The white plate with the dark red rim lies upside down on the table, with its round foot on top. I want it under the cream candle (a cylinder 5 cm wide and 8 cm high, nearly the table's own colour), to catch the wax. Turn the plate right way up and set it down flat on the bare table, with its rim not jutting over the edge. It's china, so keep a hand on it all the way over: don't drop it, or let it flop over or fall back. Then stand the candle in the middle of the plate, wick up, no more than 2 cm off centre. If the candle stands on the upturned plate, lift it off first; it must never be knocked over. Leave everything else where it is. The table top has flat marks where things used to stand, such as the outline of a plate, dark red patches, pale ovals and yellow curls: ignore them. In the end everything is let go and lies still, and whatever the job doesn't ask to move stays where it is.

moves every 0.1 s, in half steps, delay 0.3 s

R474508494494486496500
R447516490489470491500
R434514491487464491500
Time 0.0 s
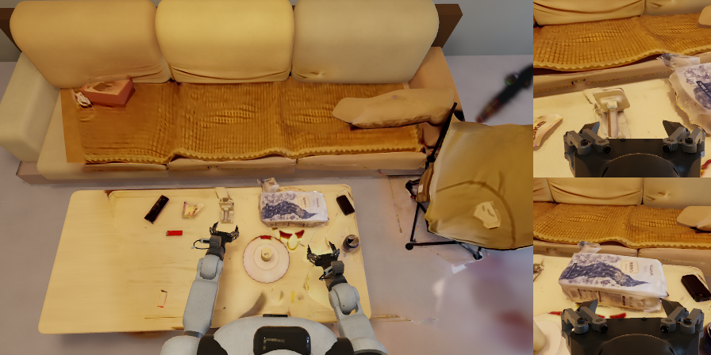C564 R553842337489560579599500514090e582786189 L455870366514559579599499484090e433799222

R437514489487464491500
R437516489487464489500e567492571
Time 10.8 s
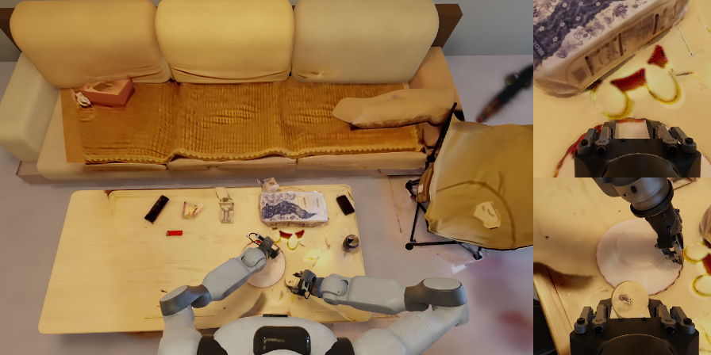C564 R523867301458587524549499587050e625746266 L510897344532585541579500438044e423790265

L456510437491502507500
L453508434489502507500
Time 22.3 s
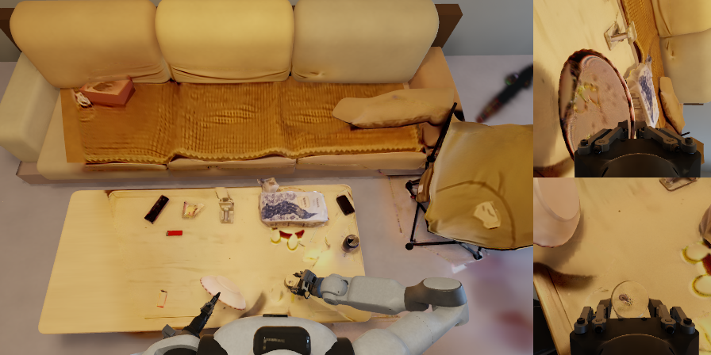C564 R523867301458587524549499587050e625746266 L451845288544551574531414540010e365736217

L493484538478512521491
L493484538478514521491
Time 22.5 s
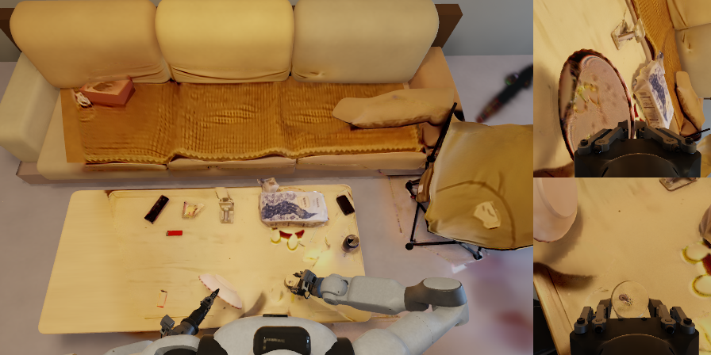C564 R523867301458587524549499587050e625746266 L450844291543560568539420546010e363731222

L493484540478514521491
L491484541480512521491
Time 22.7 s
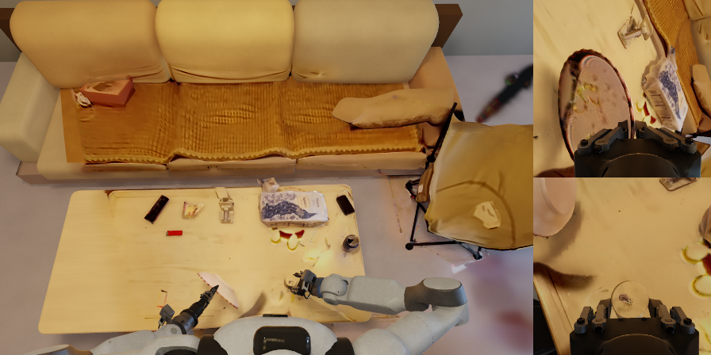C564 R523867301458587524549499587050e625746266 L450843293542567562545426550010e362727226

L496486530507544537491
L499492516535578549491
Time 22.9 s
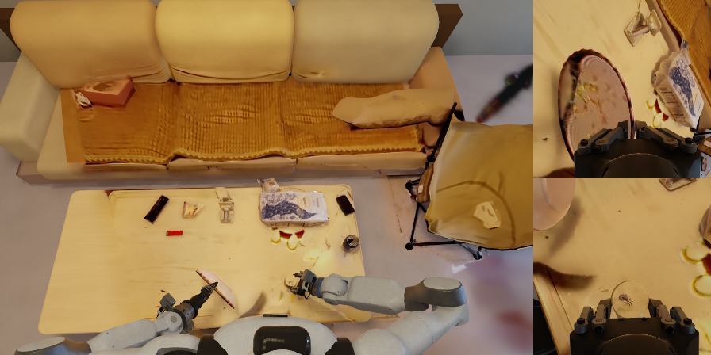C564 R523867301458587524549499587050e625746266 L449843296539575554553434554010e362724229

L496502500540586553492
L493510491536586555492
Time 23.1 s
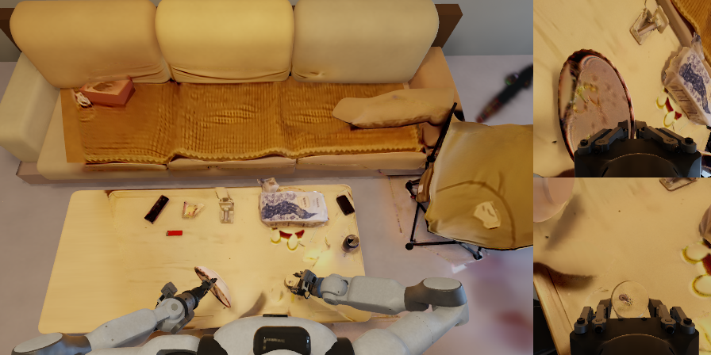C564 R523867301458587524549499587050e625746266 L448841300536580547564442550010e361723230

L492506497538586555492
L492504501540584555492
